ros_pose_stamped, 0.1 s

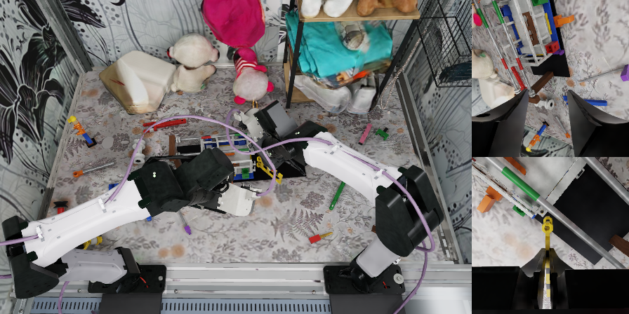R 296 -61 125, 38 36 -85, 71 -71 2, 5. L 189 86 215, 43 -31 -84, -84 20 -51, 45. Camera -157 -10 963, 49 3 -87, 1 -100 -3
right_pose: {position: {x: 0.2959, y: -0.0615, z: 0.1249}, orientation: {x: -0.887, y: -0.371, z: -0.257, w: 0.097}}
right_gripper: {position: 0.0046}
left_pose: {position: {x: 0.1887, y: 0.0860, z: 0.2148}, orientation: {x: -0.572, y: 0.771, z: -0.266, w: 0.084}}
left_gripper: {position: 0.0453}

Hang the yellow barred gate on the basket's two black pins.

right_pose: {position: {x: 0.2883, y: -0.0635, z: 0.1137}, orientation: {x: -0.888, y: -0.375, z: -0.245, w: 0.103}}
right_gripper: {position: 0.0000}
left_pose: {position: {x: 0.2107, y: 0.1059, z: 0.2283}, orientation: {x: -0.667, y: 0.644, z: -0.371, w: -0.053}}
left_gripper: {position: 0.0600}
